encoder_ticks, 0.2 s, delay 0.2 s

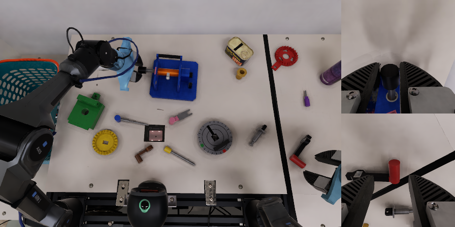R joints -72 79 -42 20 61 48, 133 -448 63, 26 13 -96, -76 64 -12, 47. L joints -18 118 -88 -14 42 -92, 463 96 47, 32 -26 -91, 93 -9 36, 24. Camera 109 -27 685, 29 1 -96, 1 -100 -1
1234,2947,1572,2275,2744,2599,47,1840,3391,1046,1889,2524,1004,24

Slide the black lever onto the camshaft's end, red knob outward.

1234,2947,1572,2275,2744,2599,48,1811,3375,1076,1896,2470,988,0
